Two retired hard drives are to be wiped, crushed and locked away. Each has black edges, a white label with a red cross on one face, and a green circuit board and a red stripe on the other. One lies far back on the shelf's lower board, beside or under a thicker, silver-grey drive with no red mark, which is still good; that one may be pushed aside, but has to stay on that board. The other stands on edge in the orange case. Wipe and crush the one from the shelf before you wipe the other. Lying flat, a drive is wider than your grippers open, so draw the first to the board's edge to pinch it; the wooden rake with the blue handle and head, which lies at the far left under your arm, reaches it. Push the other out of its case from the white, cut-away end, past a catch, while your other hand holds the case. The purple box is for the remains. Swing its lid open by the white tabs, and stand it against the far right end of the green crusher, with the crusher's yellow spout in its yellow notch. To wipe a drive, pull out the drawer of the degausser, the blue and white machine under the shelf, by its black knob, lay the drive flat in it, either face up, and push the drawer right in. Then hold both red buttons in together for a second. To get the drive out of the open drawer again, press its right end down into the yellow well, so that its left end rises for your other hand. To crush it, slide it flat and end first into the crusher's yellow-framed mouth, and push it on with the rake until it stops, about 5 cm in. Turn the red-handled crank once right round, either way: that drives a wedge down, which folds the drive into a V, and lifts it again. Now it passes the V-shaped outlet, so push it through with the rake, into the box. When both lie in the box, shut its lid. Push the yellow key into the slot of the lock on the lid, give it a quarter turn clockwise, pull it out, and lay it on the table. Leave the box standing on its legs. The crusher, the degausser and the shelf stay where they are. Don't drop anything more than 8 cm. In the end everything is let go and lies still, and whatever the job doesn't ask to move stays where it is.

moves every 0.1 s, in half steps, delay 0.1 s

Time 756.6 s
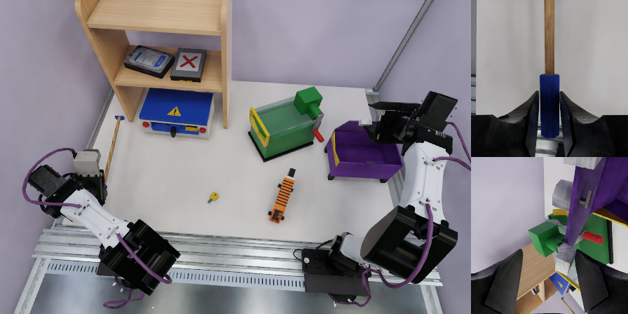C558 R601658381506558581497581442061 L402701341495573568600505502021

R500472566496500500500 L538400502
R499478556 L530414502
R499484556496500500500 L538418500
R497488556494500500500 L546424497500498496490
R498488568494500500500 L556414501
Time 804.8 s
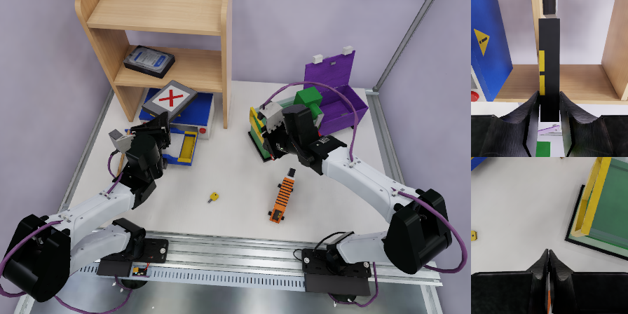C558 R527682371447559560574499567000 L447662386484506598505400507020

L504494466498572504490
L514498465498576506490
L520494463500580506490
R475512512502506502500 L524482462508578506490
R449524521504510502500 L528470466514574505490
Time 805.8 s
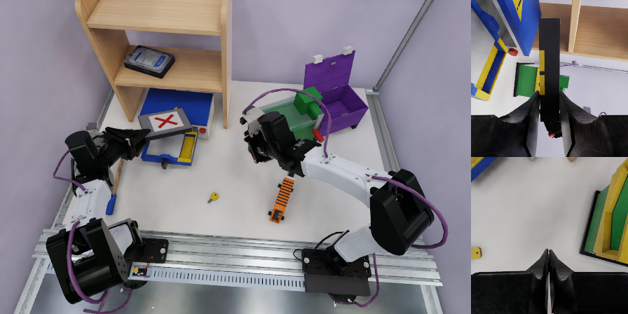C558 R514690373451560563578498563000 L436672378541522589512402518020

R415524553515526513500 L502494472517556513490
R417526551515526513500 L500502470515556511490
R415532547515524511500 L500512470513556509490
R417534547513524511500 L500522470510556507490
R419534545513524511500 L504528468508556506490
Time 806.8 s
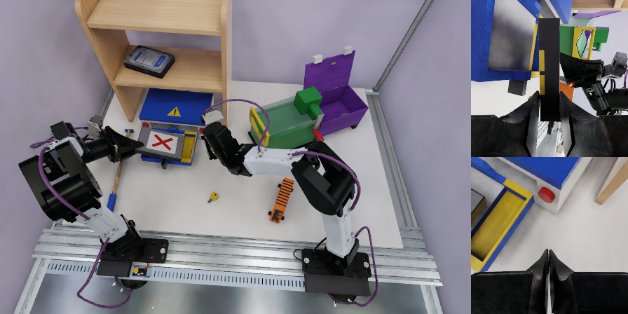C558 R483703387462548579590500544000 L428689377571533563534407512020

R456534541508518506500 L529496518507512484490
R466530534506516504500 L529490518509510483490
R480524531506512502500 L527484510505508482490
R490520529504508502500 L526480500503508482490
R497520524502506500500 L528478492501508480490
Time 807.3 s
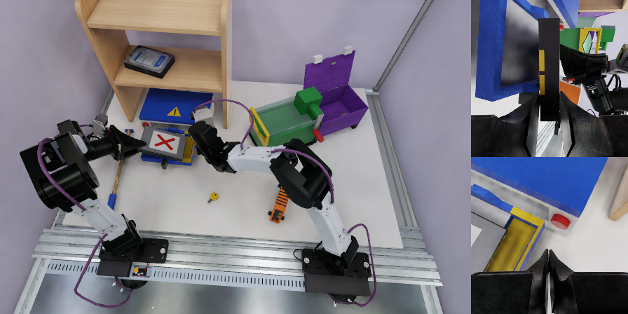C558 R475706394467544584593501537000 L428693381572532562535407508020

R502520526 L529476488499508480490
R501520524 L529476486499508480490
R504524526 L529478486499510480490
R510528527 L527478486499510480490
R510530527 L523478487501508482490
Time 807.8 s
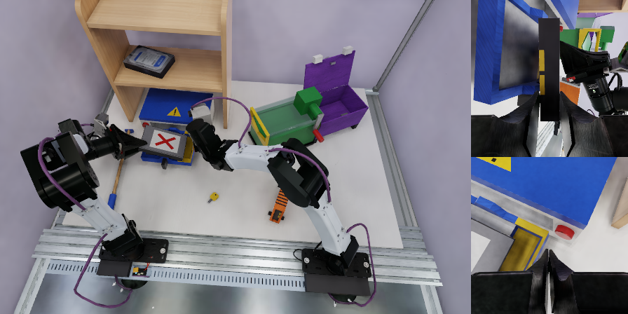C558 R472705396466542584593502536000 L429693382573532561535406508020

R511532519 L517480487501506484490
R509532511 L511486489501504488490
R506532506498500494500 L507490492500502492490
R504532504498500494500 L504494496
R504532504498500494500
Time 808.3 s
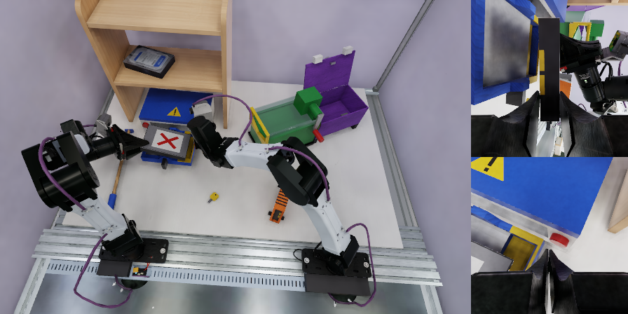C558 R473705399467541585594503535000 L432690380576526559528404507020

R504530504
R504518504
R502502504
R500494504
R500492502
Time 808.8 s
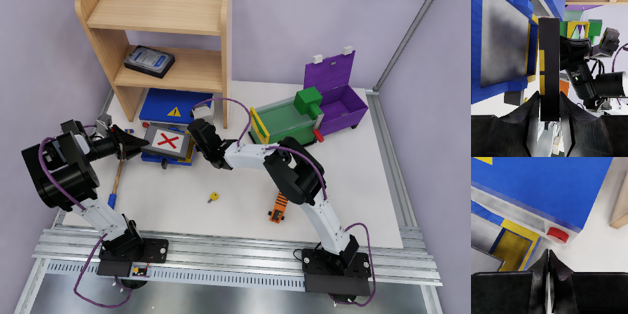C558 R474710399469544584594500535000 L432690380577526559527404507020

R498492502
R498492502
R498492500
R498494500
R500494500
R500494500
R500496500
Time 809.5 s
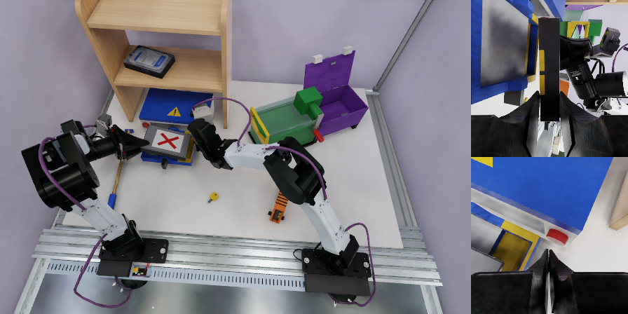C558 R474710399469543585594500535000 L432690380577526559527404507020

hold
hold
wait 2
L499514510504500500490
L499524520506502500490
L500534530510502499490
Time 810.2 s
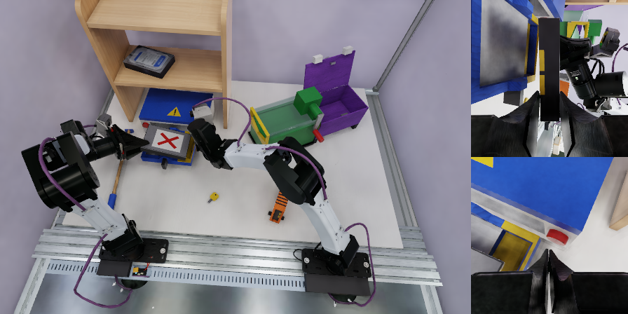C558 R474710399469543585594500535000 L432690380576526559527404507020

L500540536510504499490
L500534530508502500490
L498524528508502500490
L498516528508502500490
L498514526508502500490
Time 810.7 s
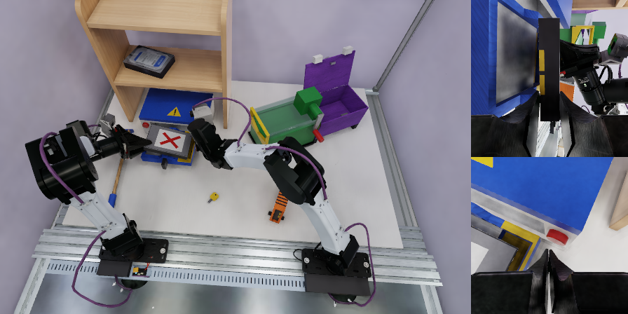C558 R474710399469543585594500535000 L432695384577524559527404504020

L499518524506502498490
L497516522506502500490
L497514518506502500490
L499518512506502500490
L499520510508502500490
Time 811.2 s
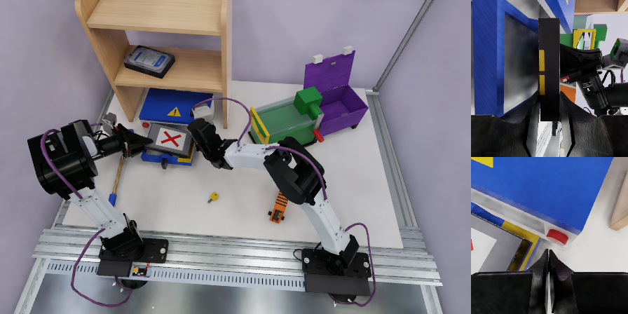C558 R474710399469543585594500535000 L432697387577523560527404503020

L498520508508502500490
L500518506506502498490
L500514506
L498510506
L498508508
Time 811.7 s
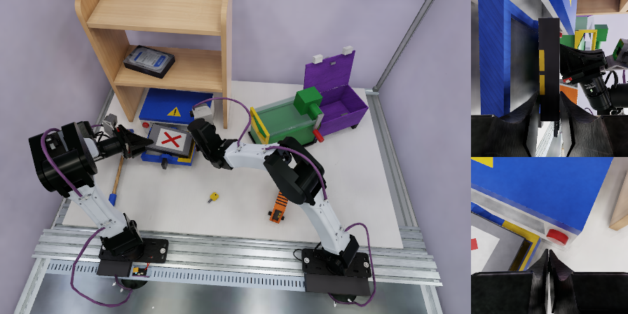C558 R474710399469543585594500535000 L432699387577522560527404502020

L498508508
L498508506
L498504506
L498500506
L498500504
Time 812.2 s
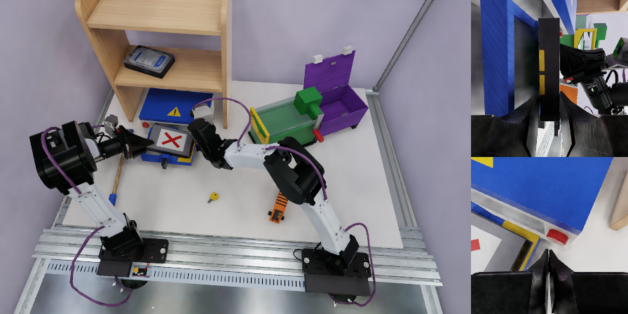C558 R474710399469543585594500535000 L432700387578520559525403500020

L498500504
hold
hold
L498500502500500502514
L498500502500500502514
L498500502500500502513
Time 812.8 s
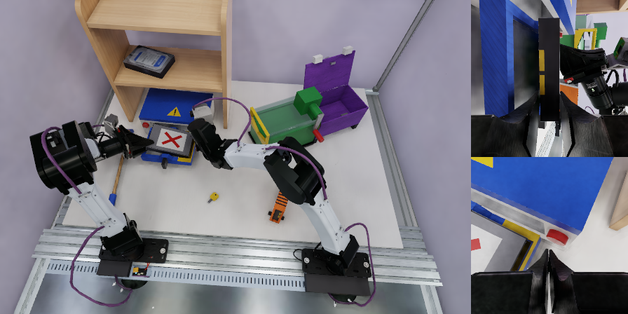C558 R474710399469543585594500535000 L433699387578520559525403499026

L496502504
L496504504
L496506502
L498506500
L497508478
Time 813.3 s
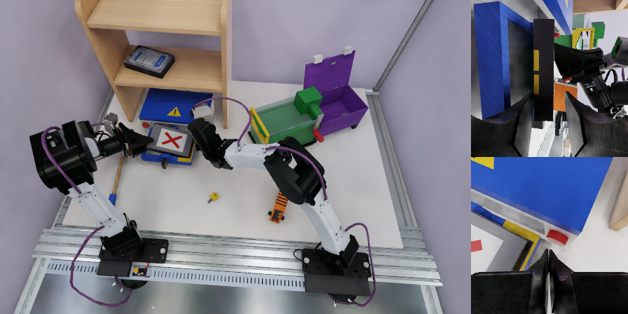C558 R474709399468543585594501535000 L432699388579519559525403498033

L493508456
L492508438
L489502425
L491502424503496510500
L500506428503496518500
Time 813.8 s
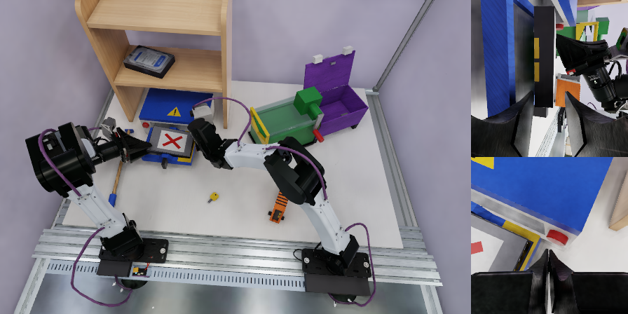C558 R474709399468543585594501535000 L431700382578521559528404498033

L508512441508494532494
L509518455511492541494
L500528470511488551492
L493534484512486557500
L487538491514484559494
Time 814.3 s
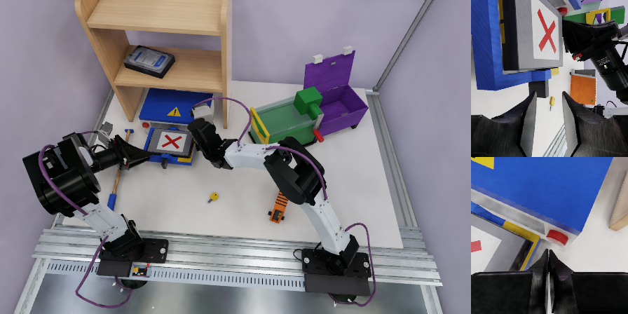C558 R474709399468543585594501535000 L432698374572529563544410491026

L490540493514486561500
L488540493514484561494
L486540495514484561500
L482540495514482563494
L480540495514482563500
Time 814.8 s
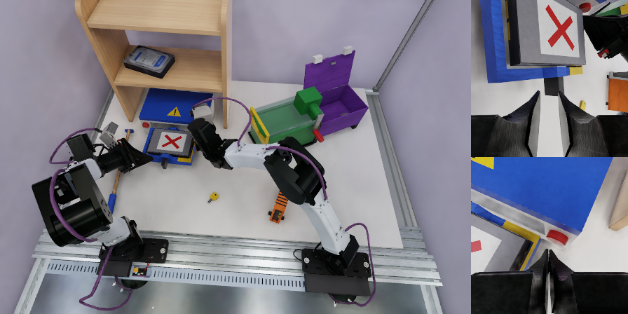C558 R474709399468543585594501535000 L434701372558542570570430484017

L476538495516480563494
L474538496516478563500
L470536498516478563500
L468534500518478563500
L464532500518476563500
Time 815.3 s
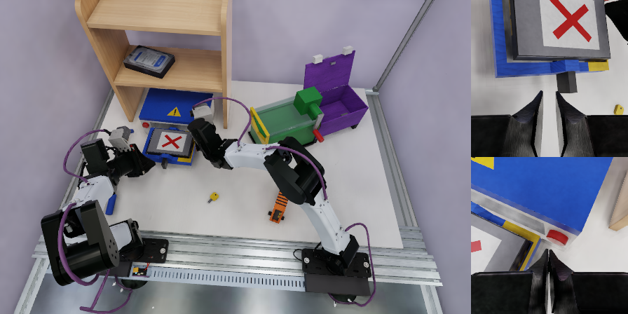C558 R474709399468543585594501535000 L435704370541549577589458480011

L462532500518474563500
L460528500520474563490
L456524503522472563490
L454518503517474549495
L452510505512474533500
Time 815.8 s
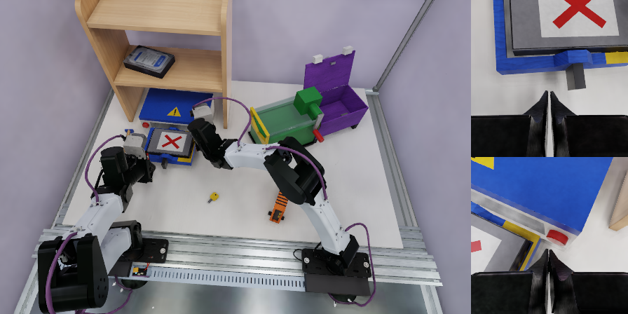C558 R474709399468543585594501535000 L436709368522551583597490480000

L452504509509476521500
L460504506507480514500
L468506504507484512500
L474508502505486510500
L478506501504490508500
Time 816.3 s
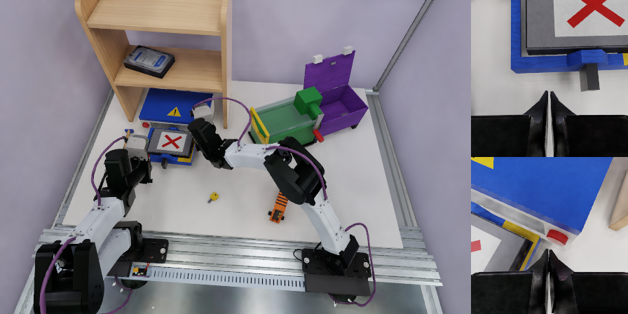C558 R474709399468543585594500535000 L433710369512550586599500486000

L484502503502492504500
L492498504
L496498502
hold
L500504498
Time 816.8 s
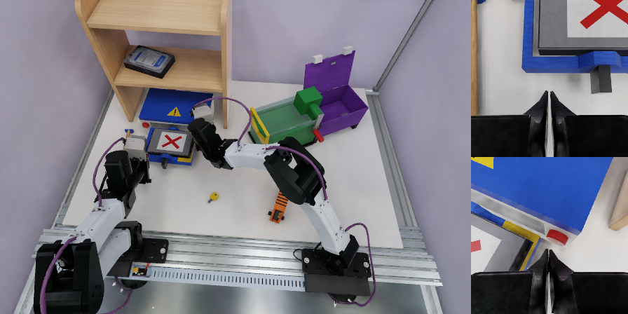C558 R474709399468543585594500535000 L430710370507548587599503490000

L502504498
L504504498
L504502498
L504502498
hold
L502504498
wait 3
L505502514
L506502528500502496500
L505500548
L506486568506500496500
L508460600516500497500
L509444622522500499500
